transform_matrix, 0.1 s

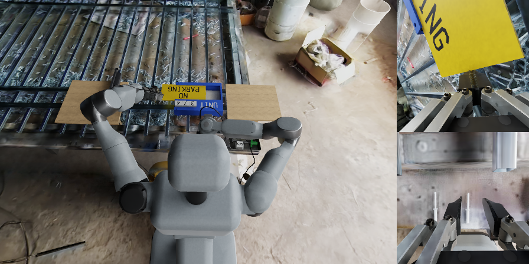R 451 -42 49, 29 1 -96, 0 -100 -1, 31. L 741 241 121, 65 -28 -70, -65 28 -71, 0. Camera -197 8 1206, 51 -1 -86, 2 -100 3
right matrix: 0.958 -0.004 0.286 0.451 -0.008 -1.000 0.013 -0.042 0.286 -0.015 -0.958 0.049; gripper: 0.031
left matrix: -0.390 -0.648 0.654 0.741 -0.921 0.276 -0.276 0.241 -0.001 -0.710 -0.704 0.121; gripper: 0.000

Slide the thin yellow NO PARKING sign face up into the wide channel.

right matrix: 0.962 -0.029 0.270 0.454 -0.030 -1.000 -0.001 -0.041 0.270 -0.007 -0.963 0.045; gripper: 0.030
left matrix: -0.394 -0.645 0.655 0.742 -0.919 0.274 -0.283 0.214 0.003 -0.713 -0.701 0.123
